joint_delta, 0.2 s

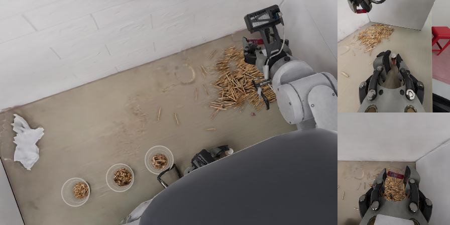R joints -98 -76 89 -117 -79 9 48, 428 -267 90, 76 0 -65, -1 -100 -1, 47. L joints 69 -63 -4 -88 69 10 16, 201 -118 39, 38 -90 -23, -92 -39 0, 13. Camera 192 35 1024, 15 -6 -99, -35 -94 0

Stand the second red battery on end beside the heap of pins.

R500499497500499501500494 L500500500500500500500496
